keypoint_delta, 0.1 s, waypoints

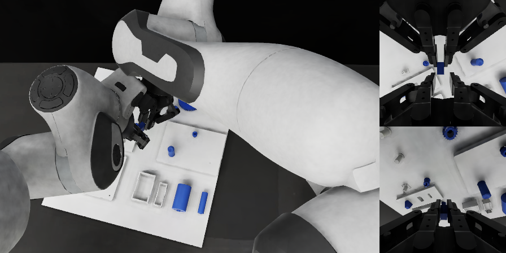R -99 731 315, -32 87 -38, 77 0 -64, 11. L -123 720 282, 17 97 19, 76 -1 -65, 24. Camera 822, 0 93 38, 100 0 0

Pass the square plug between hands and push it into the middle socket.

R500499499509501493492501507 L504502501500500499492499504
